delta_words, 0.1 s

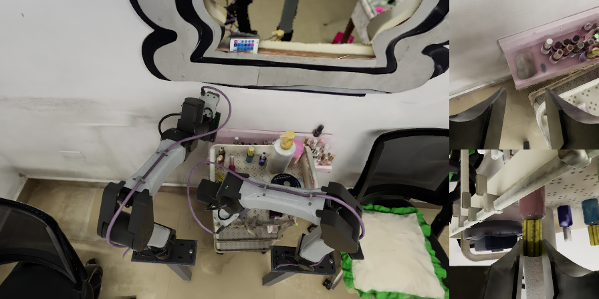R 117 773 331, 31 86 41, -68 -9 72, 20. L -39 730 548, 33 55 77, 92 0 -39, 43. Camera 1016, 2 85 53, 100 -2 0

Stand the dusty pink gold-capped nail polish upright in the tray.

R right 15 up 1 near 3 ccw 2 tipright 6 close 12 L right 0 tipaway 0 open 1
